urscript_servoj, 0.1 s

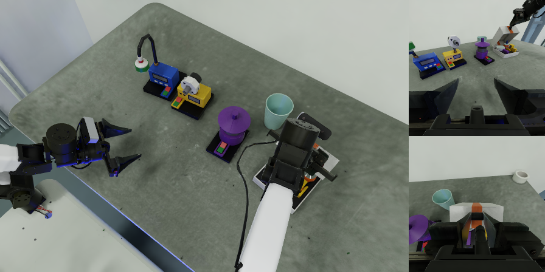R joints 12 97 81 -23 15 13, 493 -250 195, 76 -11 -64, -14 -99 0, 26. L joints -30 56 10 28 -1 1, 275 146 110, 82 -46 -35, -49 -87 0, 83. Camera 80 -241 821, 40 29 -87, 59 -81 0
servoj([0.2143, 1.6988, 1.4144, -0.4046, 0.2590, 0.2263]) # right
rq_move(180) # right
servoj([-0.5256, 0.9800, 0.1738, 0.4825, -0.0116, 0.0167]) # left
rq_move(15) # left

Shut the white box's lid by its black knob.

servoj([0.2502, 1.6094, 1.2589, -0.4575, 0.2652, 0.2860]) # right
rq_move(212) # right
rq_move(13) # left
